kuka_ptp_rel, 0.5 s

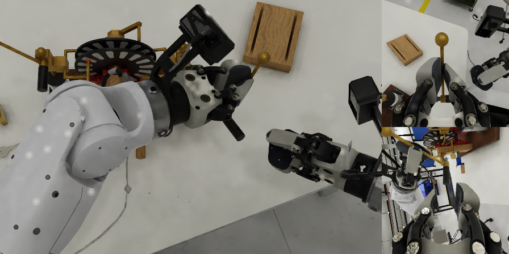R joints -30 -12 -12 -125 58 -15 -12, 380 -128 196, 69 68 -27, -17 -21 -96, 28. L joints 40 -70 -35 -82 24 -28 -37, 465 -110 228, 15 -92 -37, -94 -24 23, 5. Camera 204 50 925, 30 -9 -95, -29 -96 0

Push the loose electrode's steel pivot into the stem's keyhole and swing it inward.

R: PTP_REL {A1 -0.43, A2 -3.40, A3 0.09, A4 1.69, A5 0.81, A6 -0.66, A7 -1.41}
R: GRIP(28.4)
L: GRIP(0.0)
